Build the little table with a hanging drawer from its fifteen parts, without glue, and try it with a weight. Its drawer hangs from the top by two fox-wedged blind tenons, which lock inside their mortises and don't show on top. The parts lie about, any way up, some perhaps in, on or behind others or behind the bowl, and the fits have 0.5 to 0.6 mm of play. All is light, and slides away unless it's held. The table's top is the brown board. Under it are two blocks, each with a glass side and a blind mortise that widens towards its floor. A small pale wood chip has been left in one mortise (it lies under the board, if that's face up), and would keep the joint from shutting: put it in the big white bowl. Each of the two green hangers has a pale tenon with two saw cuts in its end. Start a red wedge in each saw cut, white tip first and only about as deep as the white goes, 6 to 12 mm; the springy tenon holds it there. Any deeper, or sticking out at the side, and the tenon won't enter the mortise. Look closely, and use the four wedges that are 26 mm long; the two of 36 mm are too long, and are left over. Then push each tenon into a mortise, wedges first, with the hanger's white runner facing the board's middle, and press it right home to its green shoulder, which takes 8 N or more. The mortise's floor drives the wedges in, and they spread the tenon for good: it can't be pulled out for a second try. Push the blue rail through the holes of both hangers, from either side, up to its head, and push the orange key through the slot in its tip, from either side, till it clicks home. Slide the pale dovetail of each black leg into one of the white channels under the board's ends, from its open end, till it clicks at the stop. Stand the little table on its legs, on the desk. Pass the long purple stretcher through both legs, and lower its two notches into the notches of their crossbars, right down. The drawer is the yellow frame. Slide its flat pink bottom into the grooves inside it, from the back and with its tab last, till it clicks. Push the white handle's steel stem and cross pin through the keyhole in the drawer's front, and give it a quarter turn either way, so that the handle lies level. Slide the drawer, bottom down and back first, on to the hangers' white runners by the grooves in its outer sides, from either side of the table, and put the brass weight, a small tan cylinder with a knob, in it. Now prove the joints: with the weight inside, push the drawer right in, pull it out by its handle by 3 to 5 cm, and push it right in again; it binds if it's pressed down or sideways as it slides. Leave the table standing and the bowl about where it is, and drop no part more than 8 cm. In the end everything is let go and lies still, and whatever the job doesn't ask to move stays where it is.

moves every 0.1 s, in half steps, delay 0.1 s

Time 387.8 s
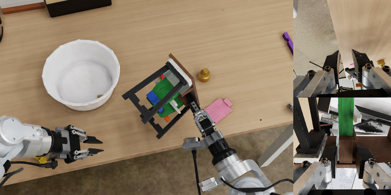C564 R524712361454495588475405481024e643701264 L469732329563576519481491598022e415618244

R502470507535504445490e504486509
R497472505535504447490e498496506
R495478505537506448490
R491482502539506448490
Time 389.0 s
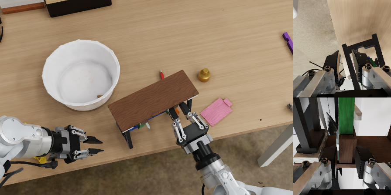C564 R513712358452483586413500451024e635705270 L469732329563576519481491598022e415618244

R505498505
R505498503
R505498503
R505498503
R505498503
hold
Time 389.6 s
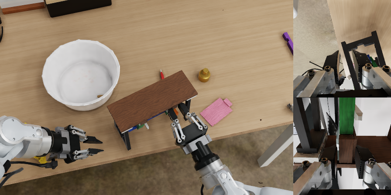C564 R513713359452483586413500452024e635705270 L469732329563576519481491598022e415618244

hold
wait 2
R500508500
R500516500
R499520498
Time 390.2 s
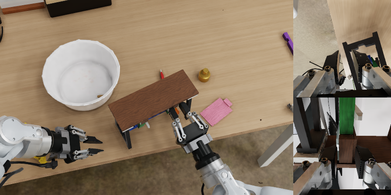C564 R514713359453483586412500452024e635705270 L469732329563576519481491598022e415618244

R495522495
R496524493
R496526493
R496524493
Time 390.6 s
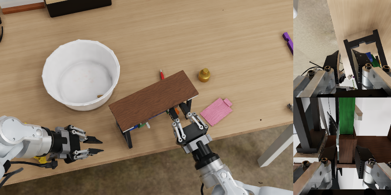C564 R514715360453482586412500452024e635706270 L469732329563576519481491598022e415618244

R498518493
R498512493
R498510493
R498510493
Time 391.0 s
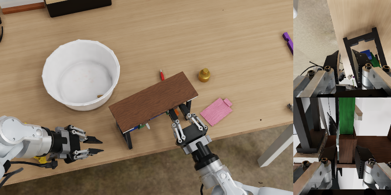C564 R514716360453482586412500452024e634707270 L469732329563576519481491598022e415618244

R498510493
R497506495
R497502497
hold
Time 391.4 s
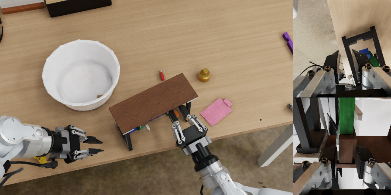C564 R514717359453483586412500452024e634707270 L469732329563576519481491598022e415618244

R499502498501500498514
R499502498501500498514
R500502500500500500512
R501504502
R501504502
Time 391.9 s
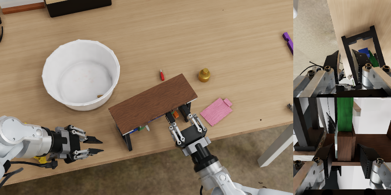C564 R513717359452482586413500452037e634707269 L469732329563576519481491598022e415618244

R501504502
R502504501
R511506482
R522510464
R526514447
R528514441
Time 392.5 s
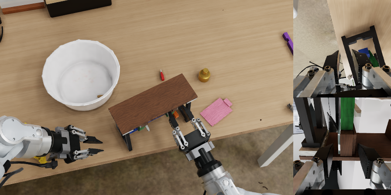C564 R516718355453482586412501452037e637706267 L469732329563576519481491598022e415618244

R523512452
R517510465
R507504481
R502502492
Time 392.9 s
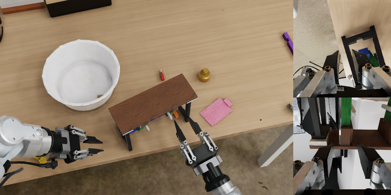C564 R520720347453483586412501452037e641705263 L469732329563576519481491598022e415618244

hold
hold
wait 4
R525500507486504513490
R548498513474508526490
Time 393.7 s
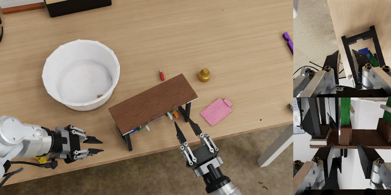C564 R522720346453484587412498452035e642704262 L469732329563576519481491598022e415618244

R570492518465512538493
R583492522459514547500
R588490525460518549500e537480454
R588490527461520552500e533488447
